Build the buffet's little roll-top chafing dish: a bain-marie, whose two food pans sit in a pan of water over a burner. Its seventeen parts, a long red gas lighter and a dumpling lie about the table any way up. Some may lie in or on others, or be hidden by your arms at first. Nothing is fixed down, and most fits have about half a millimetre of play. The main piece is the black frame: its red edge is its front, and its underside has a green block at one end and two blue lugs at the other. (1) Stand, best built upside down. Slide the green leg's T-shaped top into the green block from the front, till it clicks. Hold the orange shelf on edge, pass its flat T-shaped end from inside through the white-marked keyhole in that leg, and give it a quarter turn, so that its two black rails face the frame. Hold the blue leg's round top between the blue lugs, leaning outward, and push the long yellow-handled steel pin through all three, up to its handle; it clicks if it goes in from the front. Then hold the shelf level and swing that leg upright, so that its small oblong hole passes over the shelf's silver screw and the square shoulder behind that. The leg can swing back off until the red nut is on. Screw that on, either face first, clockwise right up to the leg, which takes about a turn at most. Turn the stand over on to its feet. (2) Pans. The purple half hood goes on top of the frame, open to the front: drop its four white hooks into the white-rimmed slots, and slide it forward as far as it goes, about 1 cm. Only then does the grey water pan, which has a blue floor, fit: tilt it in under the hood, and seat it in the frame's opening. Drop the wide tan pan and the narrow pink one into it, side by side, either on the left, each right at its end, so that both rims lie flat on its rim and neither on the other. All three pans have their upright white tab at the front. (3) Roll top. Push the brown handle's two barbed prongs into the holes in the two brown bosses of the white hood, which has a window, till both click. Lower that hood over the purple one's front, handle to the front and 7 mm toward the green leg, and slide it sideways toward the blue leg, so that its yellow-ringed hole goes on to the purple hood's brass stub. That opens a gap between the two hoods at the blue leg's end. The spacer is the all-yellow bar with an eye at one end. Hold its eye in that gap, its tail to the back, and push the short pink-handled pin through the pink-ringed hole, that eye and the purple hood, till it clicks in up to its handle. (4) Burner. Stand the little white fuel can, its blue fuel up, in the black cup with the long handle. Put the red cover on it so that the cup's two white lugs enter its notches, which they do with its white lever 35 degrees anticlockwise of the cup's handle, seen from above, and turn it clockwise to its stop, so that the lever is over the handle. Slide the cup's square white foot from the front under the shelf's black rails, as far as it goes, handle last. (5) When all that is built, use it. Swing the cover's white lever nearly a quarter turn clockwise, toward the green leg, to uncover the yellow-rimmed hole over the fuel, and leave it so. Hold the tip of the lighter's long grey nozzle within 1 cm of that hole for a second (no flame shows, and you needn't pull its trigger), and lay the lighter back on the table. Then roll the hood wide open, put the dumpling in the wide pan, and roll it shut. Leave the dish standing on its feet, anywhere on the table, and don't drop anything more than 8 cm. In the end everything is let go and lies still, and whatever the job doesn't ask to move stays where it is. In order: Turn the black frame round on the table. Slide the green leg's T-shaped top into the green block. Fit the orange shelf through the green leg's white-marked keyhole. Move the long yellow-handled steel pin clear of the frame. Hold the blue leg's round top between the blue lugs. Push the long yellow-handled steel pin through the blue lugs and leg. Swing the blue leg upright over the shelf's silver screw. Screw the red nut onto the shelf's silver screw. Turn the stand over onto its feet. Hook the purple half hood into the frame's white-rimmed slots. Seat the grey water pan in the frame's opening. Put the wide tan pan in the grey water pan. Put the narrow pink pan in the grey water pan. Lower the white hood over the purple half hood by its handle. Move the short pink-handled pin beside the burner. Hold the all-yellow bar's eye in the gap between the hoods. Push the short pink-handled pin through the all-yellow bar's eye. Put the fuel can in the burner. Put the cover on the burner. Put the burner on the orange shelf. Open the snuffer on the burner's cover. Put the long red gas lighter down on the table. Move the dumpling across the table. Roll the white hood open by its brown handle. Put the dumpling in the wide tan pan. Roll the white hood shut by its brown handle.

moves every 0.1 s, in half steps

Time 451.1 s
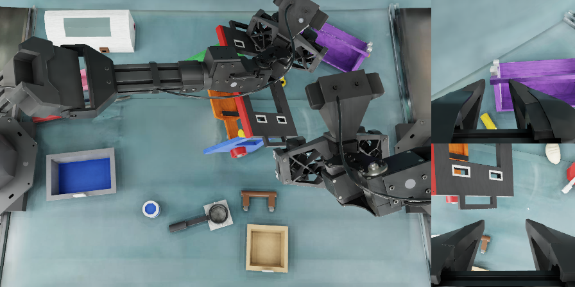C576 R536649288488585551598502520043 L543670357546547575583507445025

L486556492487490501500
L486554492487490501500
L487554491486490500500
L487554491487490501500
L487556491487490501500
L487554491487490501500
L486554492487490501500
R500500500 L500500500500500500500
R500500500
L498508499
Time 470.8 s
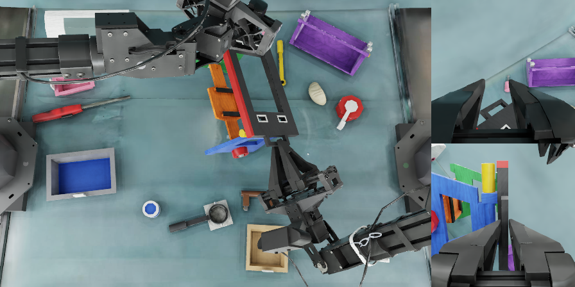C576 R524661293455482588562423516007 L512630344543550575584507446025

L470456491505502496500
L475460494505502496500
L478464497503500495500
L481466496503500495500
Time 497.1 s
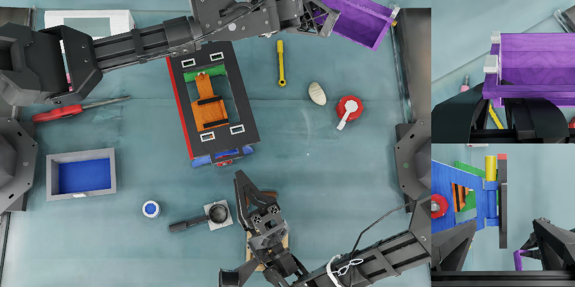C576 R507666278449499586501400500060 L540651355543569559584494446008

L497494490
L496494492498502499492
L497500493
L501504496
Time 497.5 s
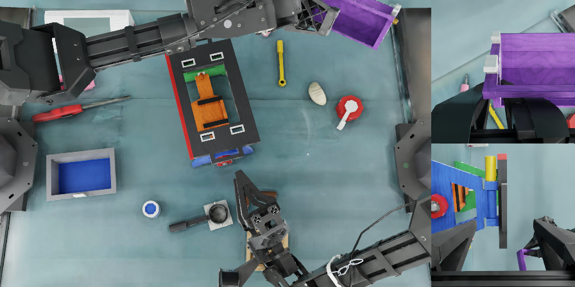C576 R507666278449499586501400500060 L539649354544569558584493446008

L502510497
L501512498
L502512497
L501512498
L502510497
L502510497
L502508497
L502510497
L503508500
L502510497
L502508497
L502510497
L501510498
L493484485498500499492
L485458472498502496492
L480438462497504493493
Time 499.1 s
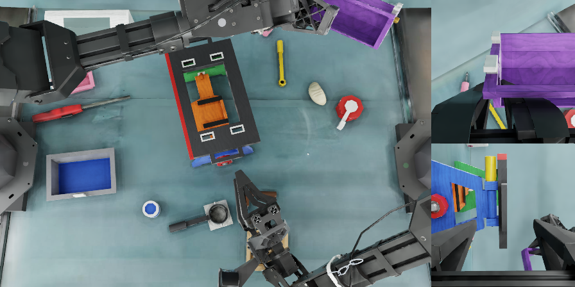C576 R507666278449499586501400500060 L537644352545568558583491445008

L487460469497504493492
L485468465496504495493
L479468461495506497492
L474458450496506495493
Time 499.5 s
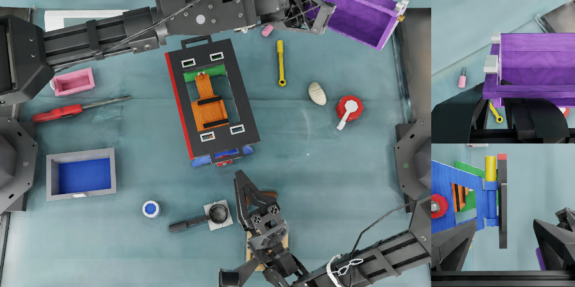C576 R507666278449499586501400500060 L533634345550567555581486443008

L482472466498504496493
L485484462491504491492
L481490460484502484492
L481492465476496476492
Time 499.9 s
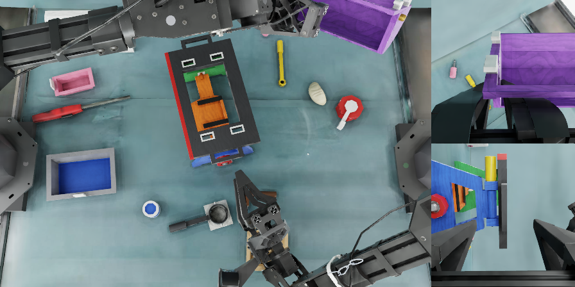C576 R507666278449499586501400500060 L529627338557565551579475444008

L487496469472494473492
L490506473471494472492
L492510473470494474493
L490510476468494473493
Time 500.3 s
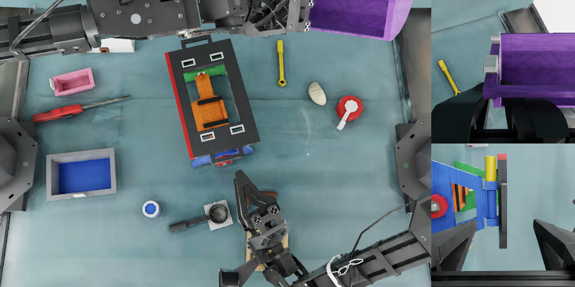C576 R507666278449499586501400500060 L527623332568560542573450454008

L489512480468492473493
L488514482467492474492
L490518483467492477493
L488520482466492476493
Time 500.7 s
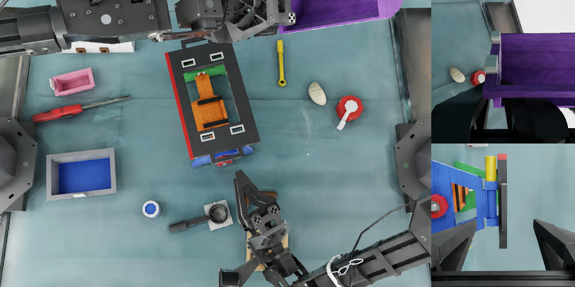C576 R507666278449499586501400500060 L523620327577554534563429470008

L489522480466492476492
L491522481464492478492
L491524481464492478492
L490528483463492479493
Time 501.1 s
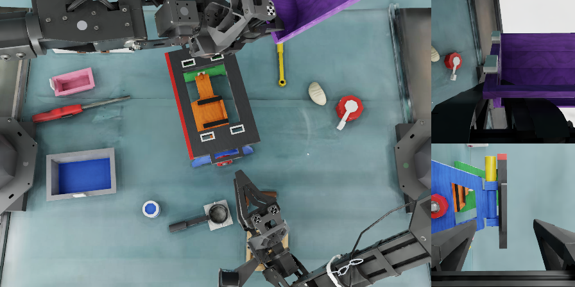C576 R507666278449499586501400500060 L520619322585546527550414489008

L490530483463490479493
L491532481462490481492
L491532481464492482492
L493536478463494484493
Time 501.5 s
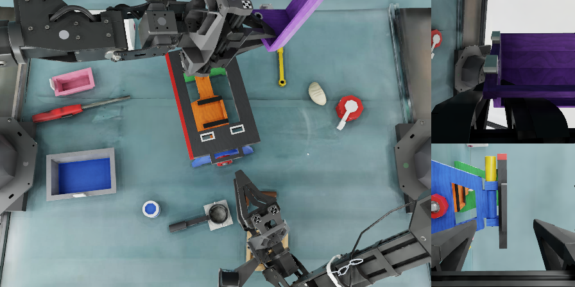C576 R507666278449499586501400500060 L517619318590538522536408512008

L493538475461494482493
L494540474461494482493
L495542472460494484493
L494542474460494484493
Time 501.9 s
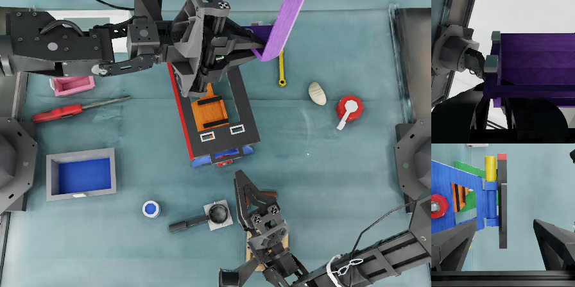C576 R507666278449499586501400500060 L514620314594529518521409537008

L494544474460494484493
L494546477463496486493
L494548477462496488493
R529500493 L496548478468496490493
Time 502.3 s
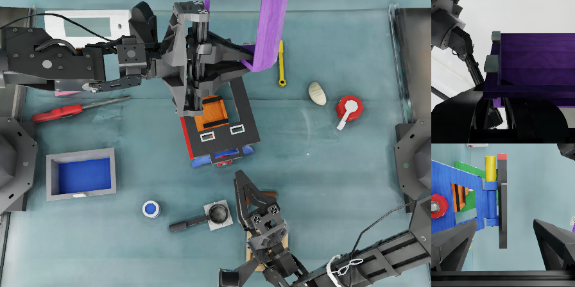C576 R507666278449499586501400499060 L511622309597521515509419558008

R559500485 L498548482473496493493
R579498477 L500548486472496495493
R560492481 L503544492481496499493
R558478490489506505500 L500550490478496497493
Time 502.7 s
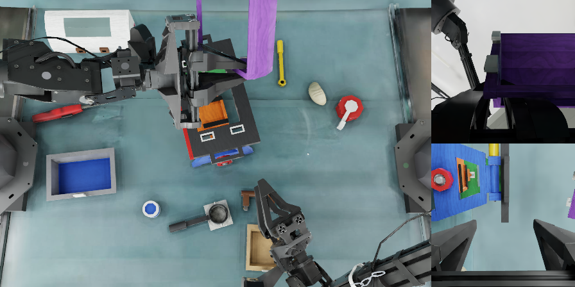C576 R517666275449499586501400500060 L510624307598516514502428569008

R567466498483512507500 L499552484469494493493
R552470499485510507500 L501550488475496497493
R522462503479510510500 L500554486472496498493
R501448516471516514500 L498560486465494495493
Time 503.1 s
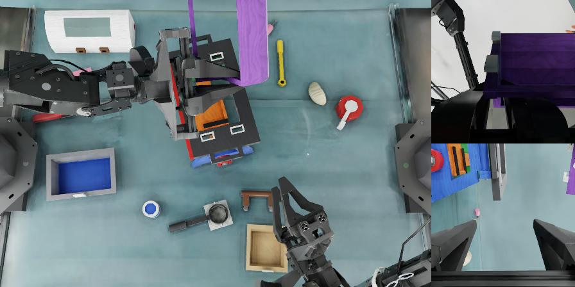C576 R524661274454506588506401510060 L508625304599510514495442581008

R485436521464520516500 L497566483461492492493
R473434525461522517500 L497570481460492491493
R466438528459524517500 L498578482459492493493
R463438528459524517500 L499582484459492496493
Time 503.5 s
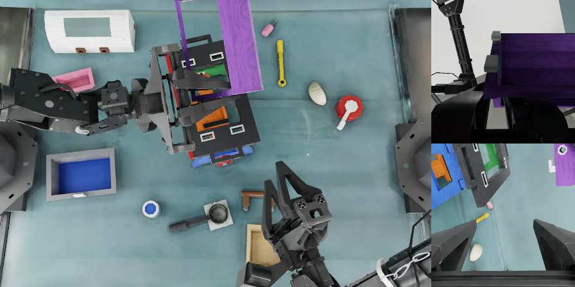C576 R520651278464522591518406530060 L506629300599502516486465592008

R461440529460522519500 L499584487459492496493
R458440529459522520500 L498586489459490496493
R455442530459522520500 L497592490462490495493
R455442530459522520500 L497600490465490495493
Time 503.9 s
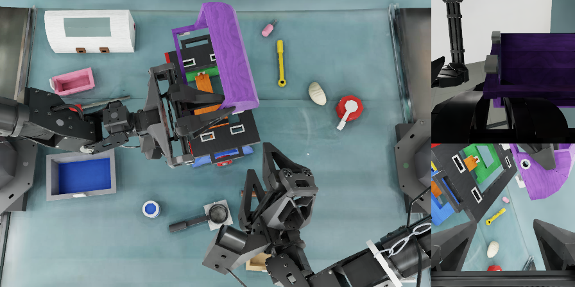C576 R513643282474540588532418547060 L504635297598496520480491598008

R453444533459522520500 L501606496480494501493
R450446533459522520500 L503612500493496507493
R467460523472514515500 L503592502499498512493
R468468524476512513500 L501572506499498512493
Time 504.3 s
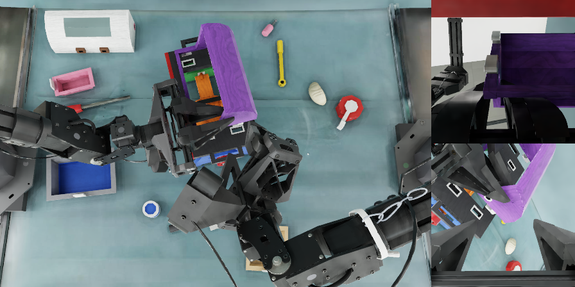C576 R507637287480555581545432557060 L505643296598494521479497598008

R468472521476510513500 L499556504499498512493
R466476525476510513500 L501554506499498512493
R475486522484508509500 L501552506499498512493
R479490520487506508500 L502552504501498513493
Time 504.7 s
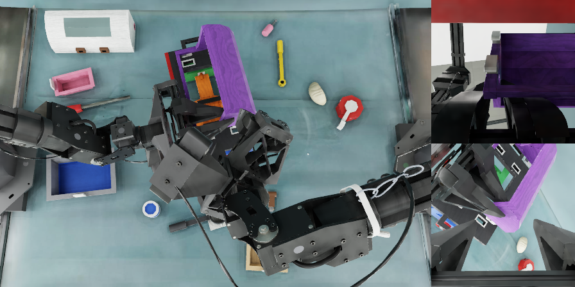C576 R504634290482562576552440561060 L505644296598494521479498598008

R479494517487506508500 L501552506501496513493
R479494517487504508500 L501554506501498513493
R481494521488506506500 L502552504499498512493
R482494519488506506500 L502552504499498512493
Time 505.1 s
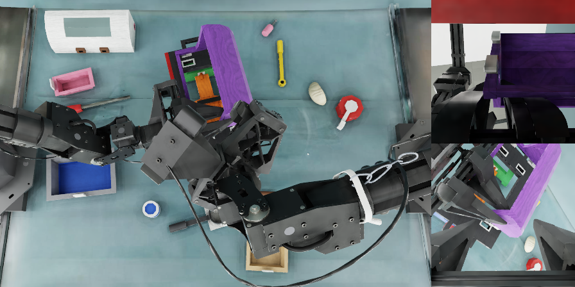C576 R501634292482567572557447563060 L505644296598494521479498598008

R483494517491504506500 L501552506499498512493
R481494516491504506500 L501552506499498512493
R484494513492502504500 L501552506501498513493
R488496511495500504500 L501552506501498513493
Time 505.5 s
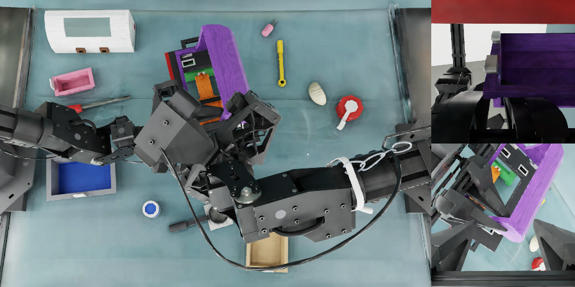C576 R499634294483570570559451564060 L505644296598494521479498598008

R491496506 L501552506501498513493
R493496503 L501550506499496512493
R493496503 L501550506500496510493
R493496503 L501550506500498510493
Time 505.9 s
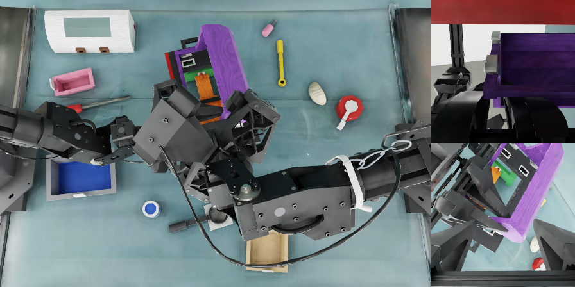C576 R499634294483570569559451564060 L504644296598494521479498598008

R493496503 L502552504501498513493
R493494503 L502552504501498513493
R493494503 L502552504501498513493
R495496504 L501552506501498513493
R495496504 L501550506499498512493
R495496504 L501550506499498512493
R495496504 L501550506502498511493
R495496504 L501550506502498511493
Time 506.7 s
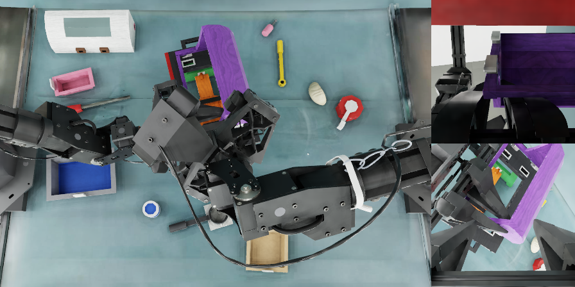C576 R499634294483570569559451564060 L505644296598494521479498598008

R500500500 L500500500500500500493
hold
L500510500
L503528502500498507493
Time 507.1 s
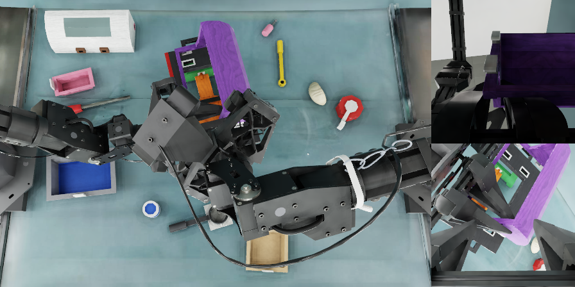C576 R499634294482570569559452564060 L504641296598492520480498598008

L503530502500498507493
L504544505500498507493
L505558506500498510493
L505570506501498513493
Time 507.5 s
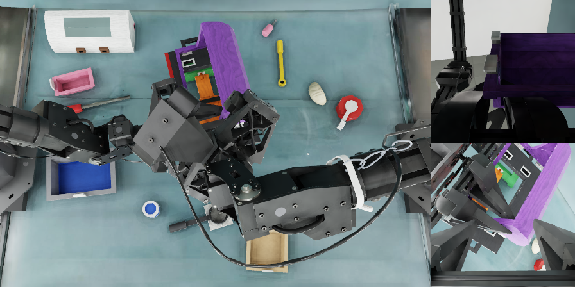C576 R499634294482570569559452565060 L504642296598492520480498598008

L507578507500496514493
R502496501 L506576509500496514493
R502496501 L504564508498496513493
R502496501 L503560507499496512493
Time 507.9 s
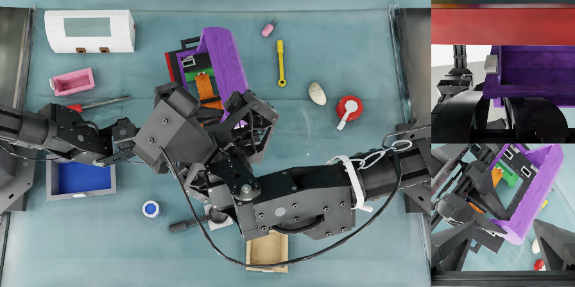C576 R499634294482570569559452565060 L505646296598494520479498598008

R500496500 L503562507501496513493
R500496500 L504564505501498513493
R500496500 L504566505500498514493
R500496500 L503566507501498513493
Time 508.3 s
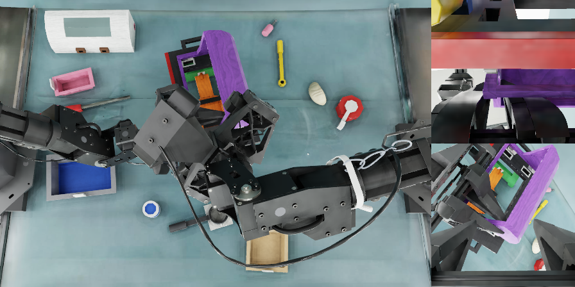C576 R499634294482570569559452565060 L505649296598496520479497598008

R500496500 L503560507499496512493
R500496500 L501552508499496512493
R500496500 L503550507499496512493
R500496500 L503546507500498510492
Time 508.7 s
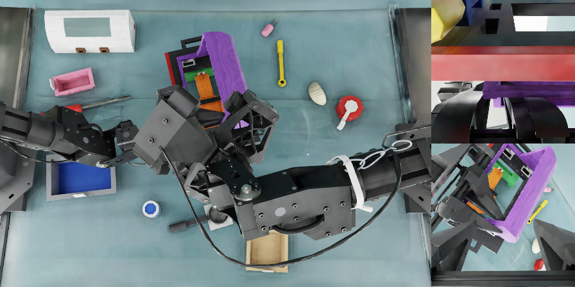C576 R499634294482570569559452565060 L505650296598496521479497598008

R500496500 L502546504500498510493
R499496502 L503546507500498510493
L503546507500498510493
L503546507500498510492
L501546508500496510493
L501548508500496510493
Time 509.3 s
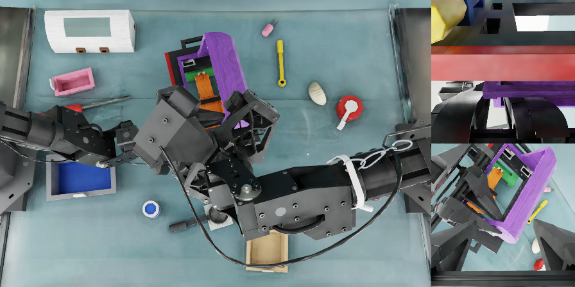C576 R499634294482570569559452565060 L505650296598496520479497598008

L501546508500496510493
L503548507499498512492
L503546507499498509492
L503546507500498510492
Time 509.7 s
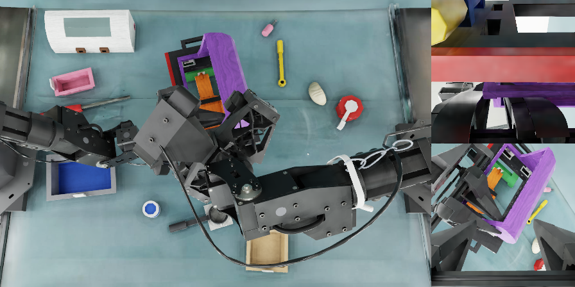C576 R499634294482570569559452565060 L505650296598496520480497598008

L501546508500496510492
L500500500500500500492
hold
L500508500
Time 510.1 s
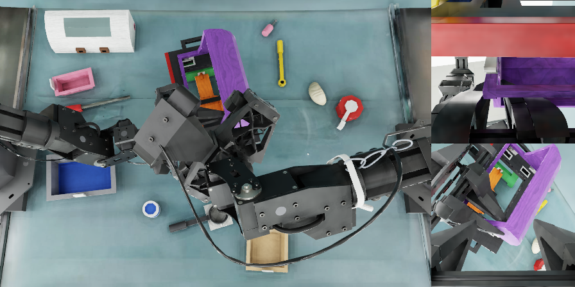C576 R499634294482570569559452564060 L505646295598493520480497598008

L502528504500498507492
L502534504500498507492
L502532504500498507492
L502530504500498507492
L500530503499498504492
L500526500499500502492
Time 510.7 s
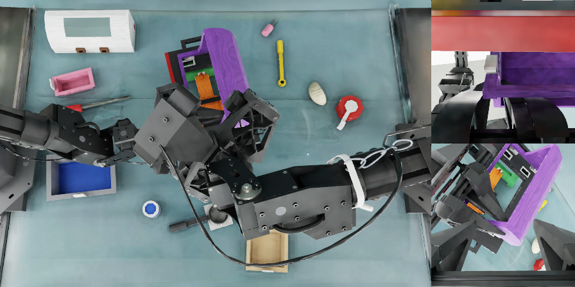C576 R499634294482570569559452564060 L505645295598492520480498598008

L500524500500500500492
L502528501
L502534501501500506492
L502538501501500508492
